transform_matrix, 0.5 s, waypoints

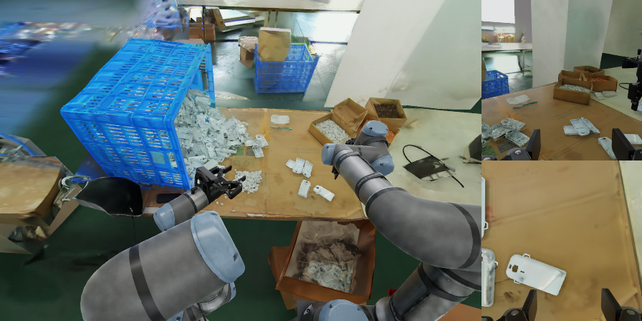R 554 -407 121, 0 0 -100, -25 -97 0, 64. L 441 70 283, 73 -66 -18, -66 -75 7, 71. Camera -61 47 982, 63 1 -78, 5 -100 2
right matrix: 0.968 -0.252 -0.005 0.554 -0.252 -0.968 0.003 -0.407 -0.006 -0.002 -1.000 0.121; gripper: 0.064
left matrix: 0.181 -0.661 0.728 0.441 -0.068 -0.747 -0.662 0.070 0.981 0.071 -0.180 0.283; gripper: 0.071

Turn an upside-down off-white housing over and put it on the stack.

right matrix: 0.930 -0.368 -0.007 0.551 -0.367 -0.930 0.004 -0.266 -0.007 -0.001 -1.000 0.123
left matrix: 0.010 -0.763 0.647 0.450 -0.004 -0.647 -0.763 0.010 1.000 0.005 -0.009 0.231; gripper: 0.070
